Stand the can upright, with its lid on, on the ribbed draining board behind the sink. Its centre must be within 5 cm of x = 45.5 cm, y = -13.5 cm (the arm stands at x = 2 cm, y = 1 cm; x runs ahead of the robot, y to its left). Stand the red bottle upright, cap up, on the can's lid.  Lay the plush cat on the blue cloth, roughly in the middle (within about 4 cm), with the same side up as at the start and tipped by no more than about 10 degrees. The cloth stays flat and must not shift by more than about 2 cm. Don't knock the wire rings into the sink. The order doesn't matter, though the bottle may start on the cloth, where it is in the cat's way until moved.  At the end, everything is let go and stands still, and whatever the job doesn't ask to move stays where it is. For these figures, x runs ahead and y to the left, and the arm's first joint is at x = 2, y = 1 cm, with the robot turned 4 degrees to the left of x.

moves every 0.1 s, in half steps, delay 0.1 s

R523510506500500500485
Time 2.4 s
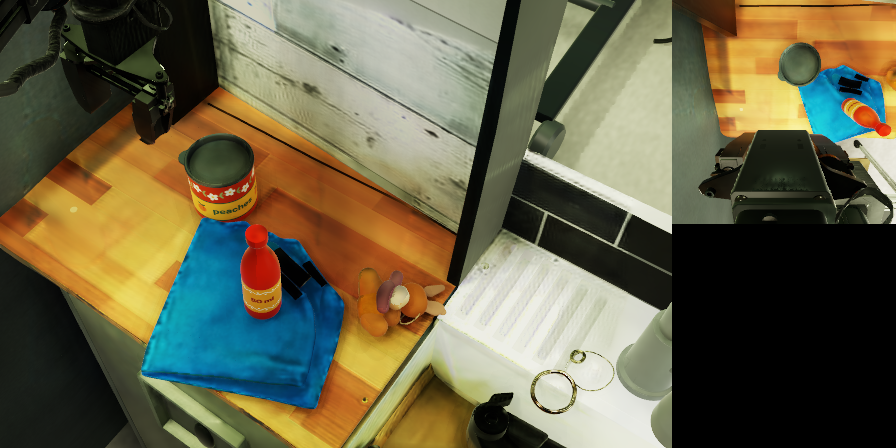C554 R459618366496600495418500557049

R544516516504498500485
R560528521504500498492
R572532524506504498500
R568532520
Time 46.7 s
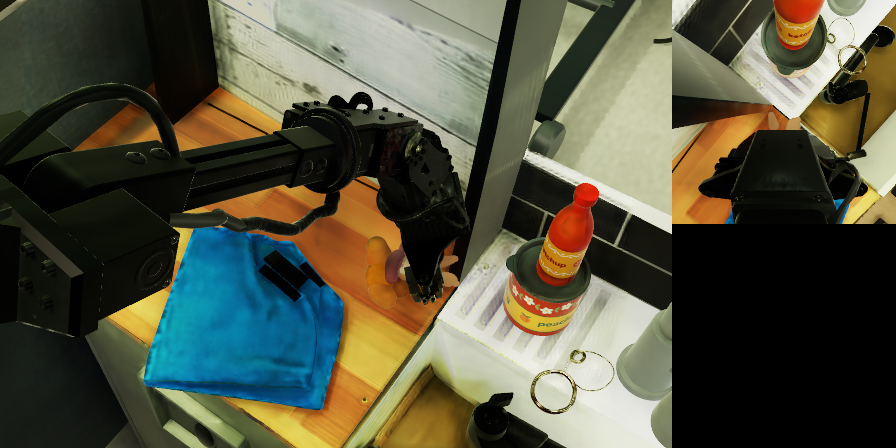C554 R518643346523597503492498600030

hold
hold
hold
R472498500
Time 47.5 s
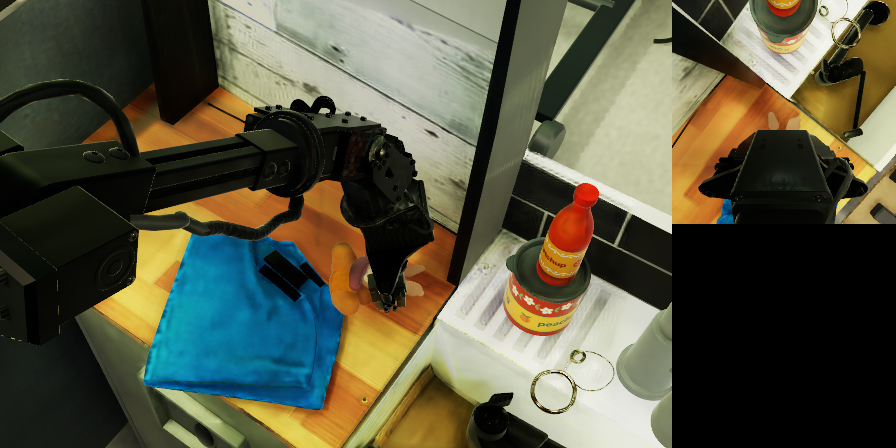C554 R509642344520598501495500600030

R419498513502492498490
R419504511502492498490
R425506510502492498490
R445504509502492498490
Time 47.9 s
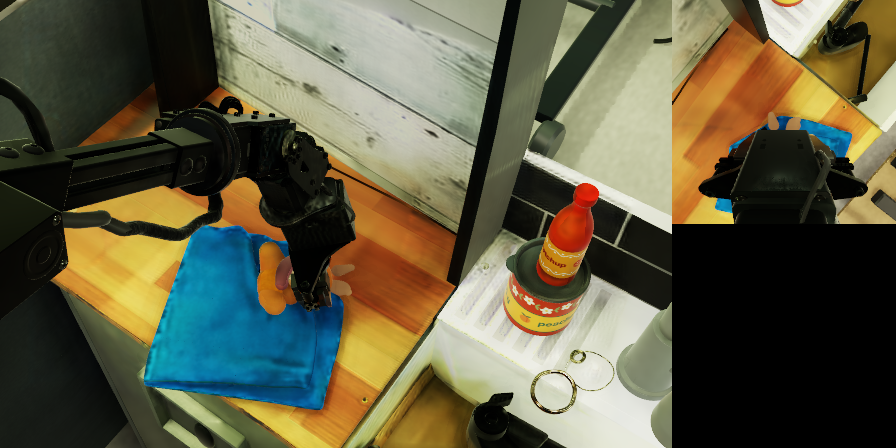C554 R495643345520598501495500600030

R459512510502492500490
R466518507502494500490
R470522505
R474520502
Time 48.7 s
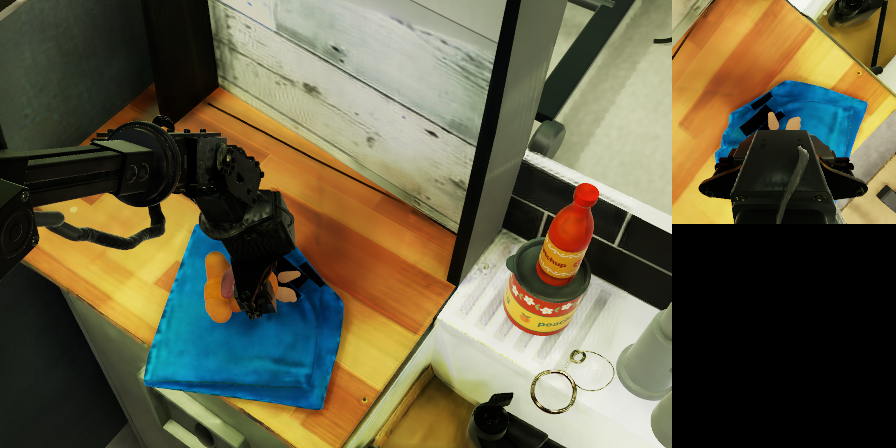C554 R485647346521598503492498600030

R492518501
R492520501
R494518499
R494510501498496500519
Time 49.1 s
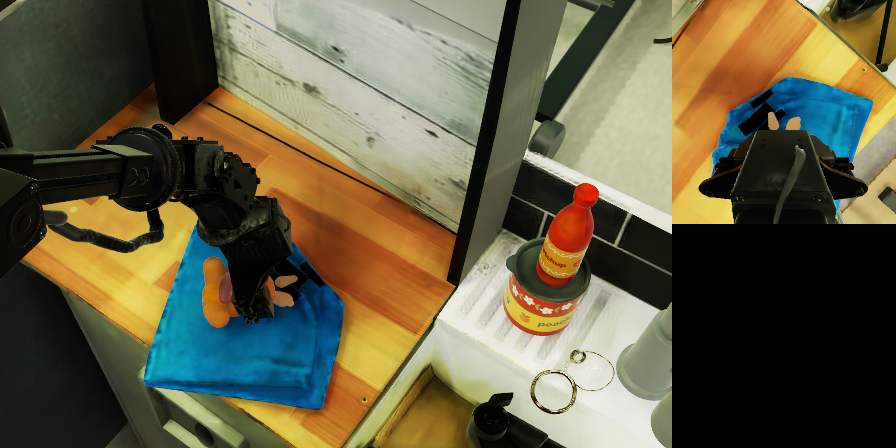C554 R485649346521598503492498600030

R494506501498496500519
R494506501500498498516
R494504502
R494504501
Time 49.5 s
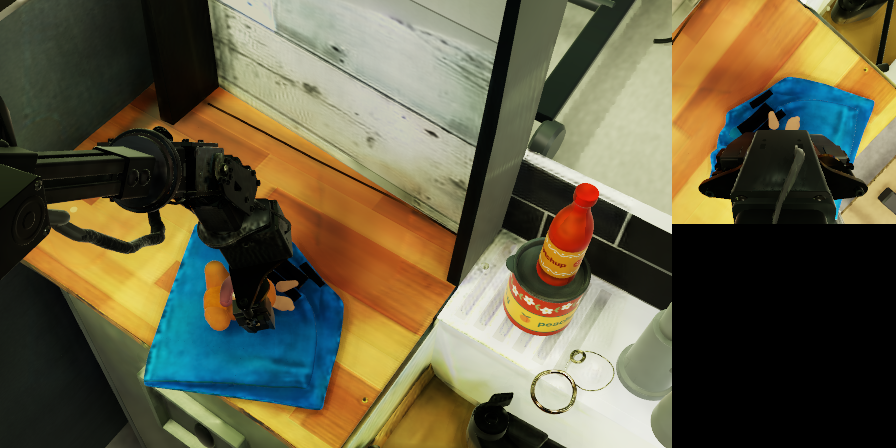C554 R485650346521598503492499600047

R496504500
hold
hold
hold
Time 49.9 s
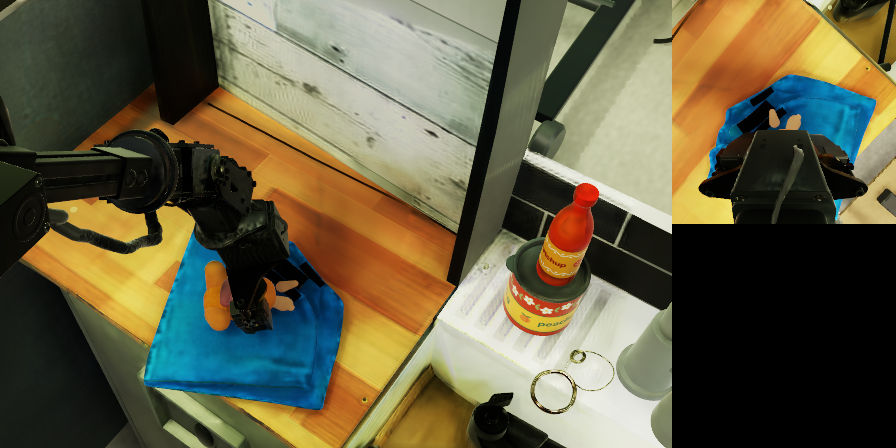C554 R484650346521598503491499600047

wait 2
R498484502
R496466504
R490438505
R486414505
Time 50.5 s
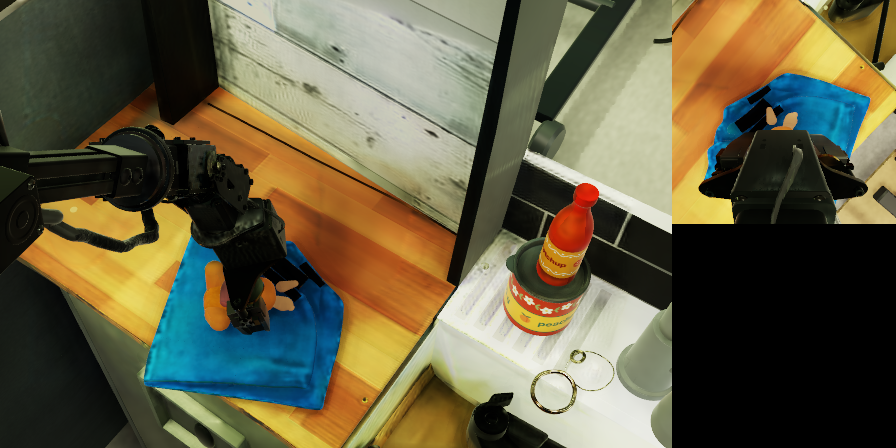C554 R483648345521598501492501600047

R489396507505500508500
R492388503505500516500
R502404500505500516500
R506426498503502516500
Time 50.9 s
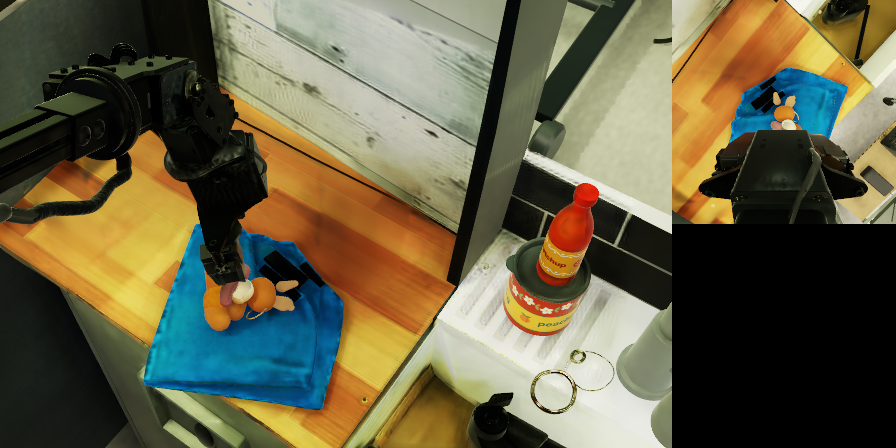C554 R480630346514599501490501599047

R508460495503504510500
R508484497
R506494496
R504492498
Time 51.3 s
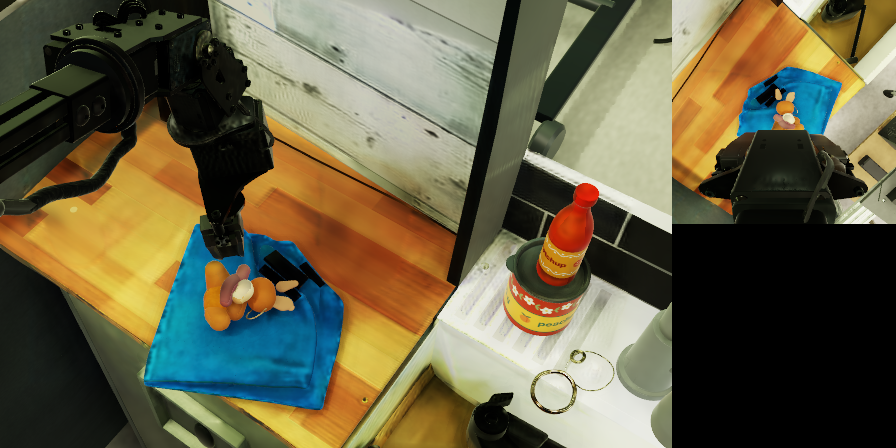C554 R481624346509600501490499600047

R504494498
R504494496
R502494498
R502496500
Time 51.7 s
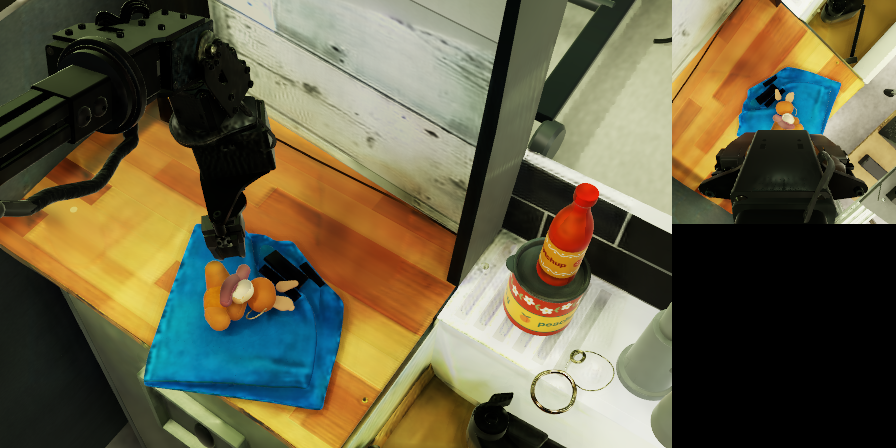C554 R481623345509600502491499600047

hold
hold
hold
hold
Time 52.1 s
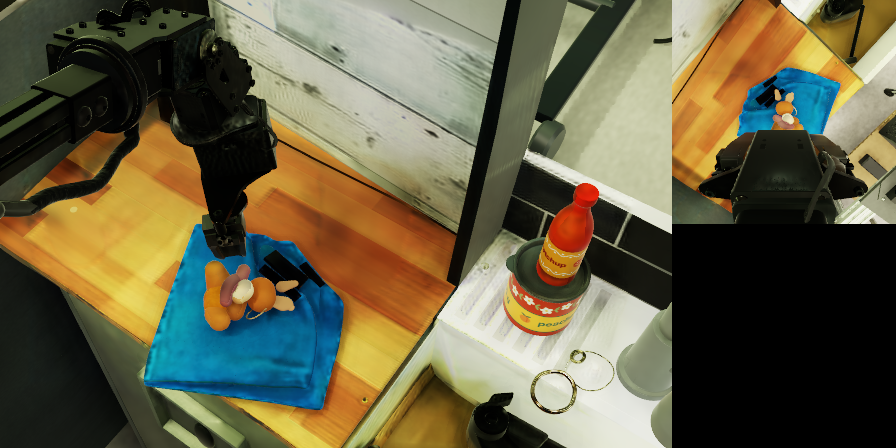C554 R481623345509600502491499600047

hold
hold
hold
hold
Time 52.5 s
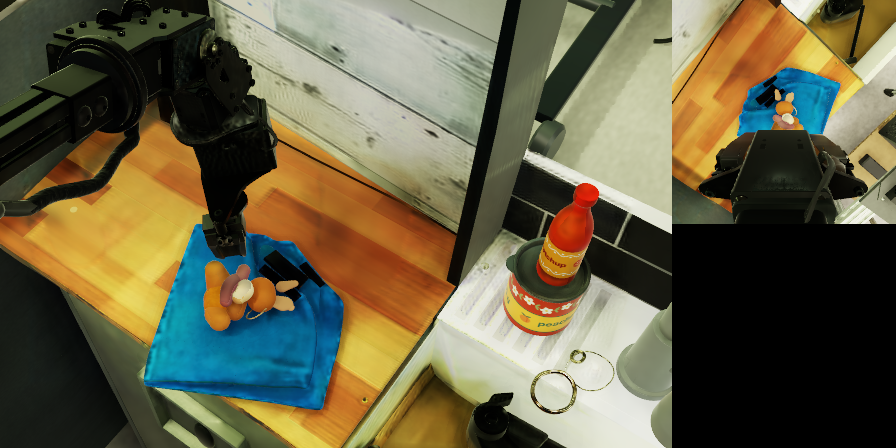C554 R481623345509600502491499600047

hold
hold
hold
hold
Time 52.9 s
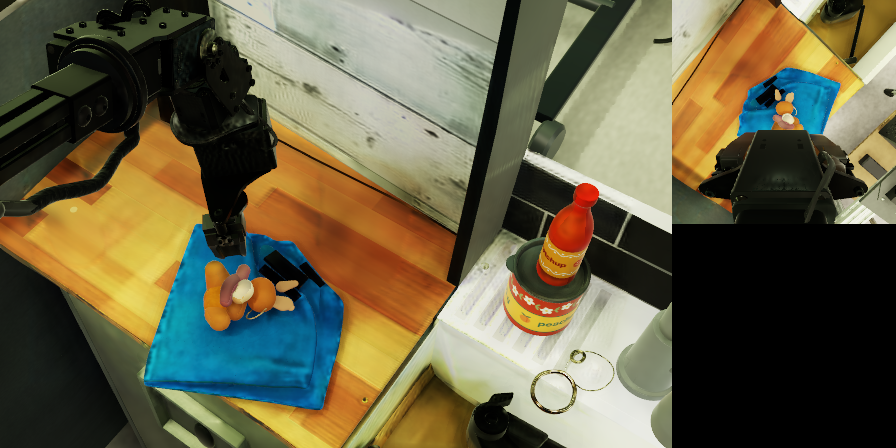C554 R481623346509600502491499600047

hold
hold
hold
hold
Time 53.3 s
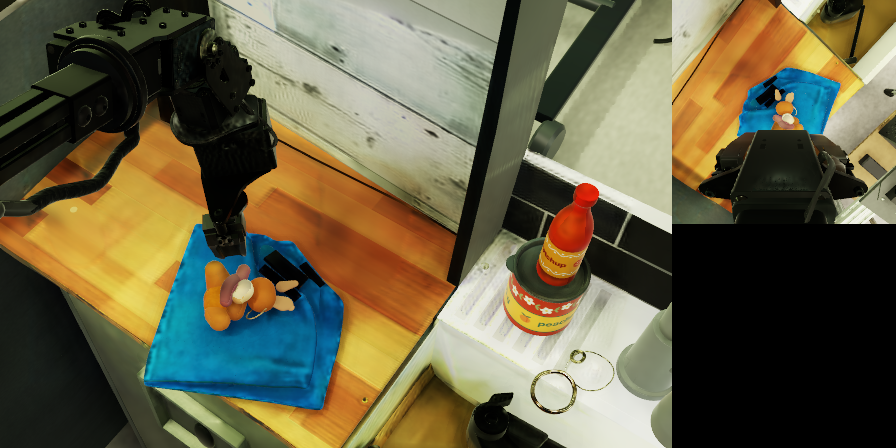C554 R481623346509600502491499600047

done
